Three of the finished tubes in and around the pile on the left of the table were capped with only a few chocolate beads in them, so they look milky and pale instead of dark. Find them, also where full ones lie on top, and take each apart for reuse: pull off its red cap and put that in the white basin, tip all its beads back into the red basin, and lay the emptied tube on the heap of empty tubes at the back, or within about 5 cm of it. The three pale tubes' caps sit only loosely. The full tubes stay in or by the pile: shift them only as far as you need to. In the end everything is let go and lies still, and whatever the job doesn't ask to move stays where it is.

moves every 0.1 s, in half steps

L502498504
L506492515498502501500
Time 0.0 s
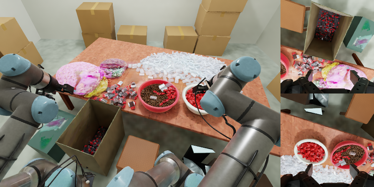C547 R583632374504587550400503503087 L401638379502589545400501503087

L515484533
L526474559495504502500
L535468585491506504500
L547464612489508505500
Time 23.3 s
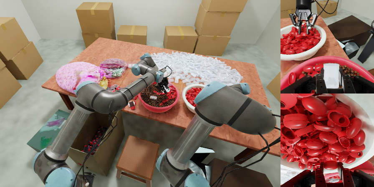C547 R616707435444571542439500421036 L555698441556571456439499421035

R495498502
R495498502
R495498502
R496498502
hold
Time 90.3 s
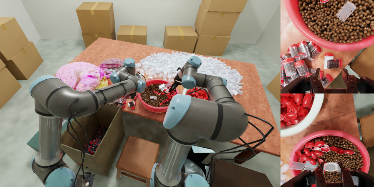C547 R559691437474594520439500421035 L484709440499600502538502407055

L494498501
hold
hold
hold
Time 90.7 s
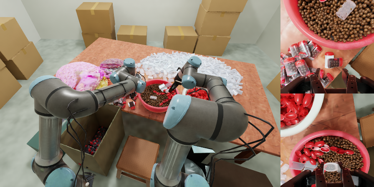C547 R559691437474594520439500421035 L483709440499600502536502407055

hold
R503498507
R514496531504506498490
R529494570505514498490
R548494614509524496490
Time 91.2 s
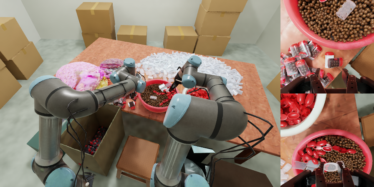C547 R561691441474594522437501422035 L483708440498600502536502407055

R568494660512532497490
R585496703515542495490
R600500738520550496490
R582502691516540497490
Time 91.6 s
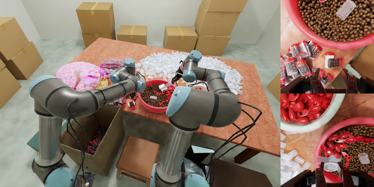C547 R570690463480593531426506433035 L483708440499600502536502407055

R589510708519544498490
R596518722522550501490
R607528748528558503490
R587526698523548503490
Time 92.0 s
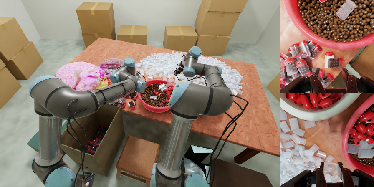C547 R582691490488590542414512451035 L483708440499600502536502407055

R590534705527550506490
R593544706530554509490
R597556715533558511490
R599566714537562514490
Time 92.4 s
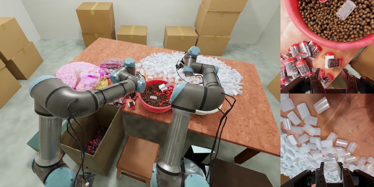C547 R593696515496584554405514473035 L483708440499600502536502407055

R594572699540562517490
R586576676541558519490
R574574649539554520490
R562570621537546519490
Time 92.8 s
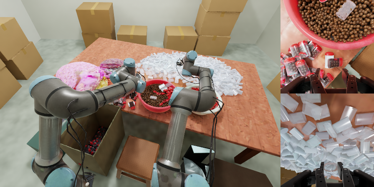C547 R604704537506574567400509499035 L483708440499600502536502407055

R550562594532540519490
R539552568526532515490
R526540545520522511490
R517528528512514508490
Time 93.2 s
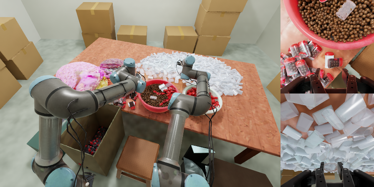C547 R609711547512566574401502514035 L483708440499600502536502407055

R508518514508508503490
R503510507503504503490
R502506504
R499504503
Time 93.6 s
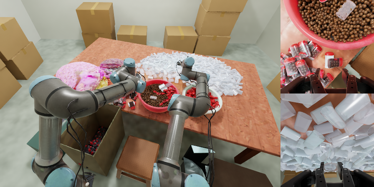C547 R610712548513564575401500516035 L483708440499600502536502407055

R498504501
R498504501
hold
hold
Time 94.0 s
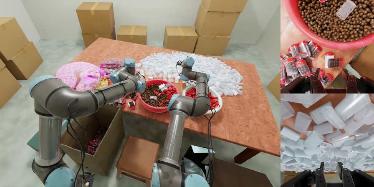C547 R610712548513564575401500517035 L483708440499600502536502407055

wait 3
R500510500
R497520499496500500490
R496530500494500501490
R496538500492500501490
R496542500494500501490
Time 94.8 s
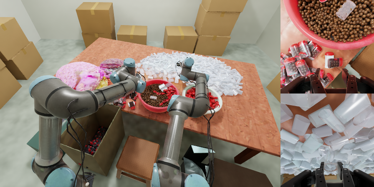C547 R609716548512566574401500516035 L483708440499600502536502407055

R496544502
R498542501
R500538500
R500532500
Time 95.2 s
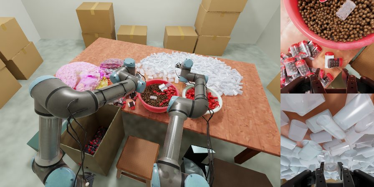C547 R609721548512567573401500516035 L483708440499600502536502407055

R500526500
R500520500498500501514
R500516500498500501510
R502510499498500501510
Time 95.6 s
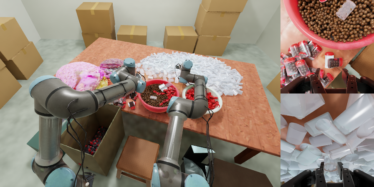C547 R609723548512568573401500516036 L483708440499600502536502407055

R502504499500500500510
R502502499500500500507
hold
R502498499
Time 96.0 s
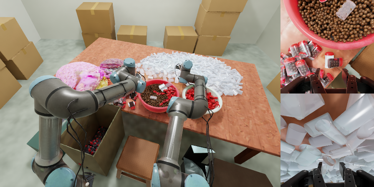C547 R609724548512568573401499516045 L483708440499600502536502407055

R502494499
R501484497
R500476496
R499464494
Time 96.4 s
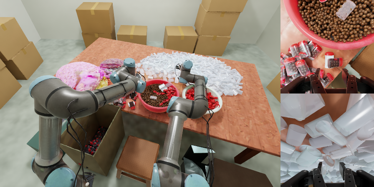C547 R609724548512568572401499516045 L483708440499600502536502407055

R499458492
R499456492502500499510
R498454490502500499510
R498452490502500499510
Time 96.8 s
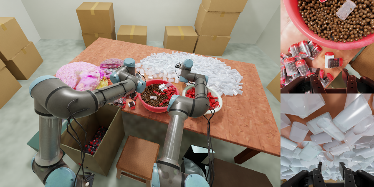C547 R609720547512568573401500516048 L483708440499600502536502407055

R498452490500500500510
R499462492
R500470496
R501480497
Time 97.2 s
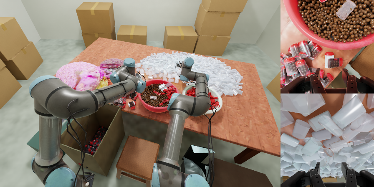C547 R609716546512568572401499516054 L483708440499600502536502407055

R500486500
R500490500
R500490500
R500490500
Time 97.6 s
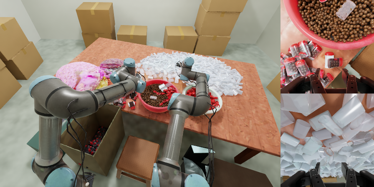C547 R609715545512568572401499516054 L483708440499600502536502407055

R500492500
hold
hold
hold
